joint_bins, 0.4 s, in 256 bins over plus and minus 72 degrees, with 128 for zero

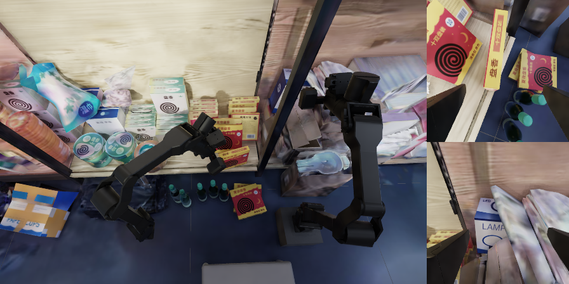R joints -8 68 83 -39 -8 -4, 359 -338 496, 92 1 -40, 1 -100 1, 86. L joints -44 90 76 -47 16 20, 240 9 279, 13 -51 -85, -93 -35 7, 86. Camera -138 24 1026, 51 0 -86, -4 -100 -2

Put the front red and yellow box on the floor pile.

128 128 128 128 128 128 255 127 131 130 125 125 134 254
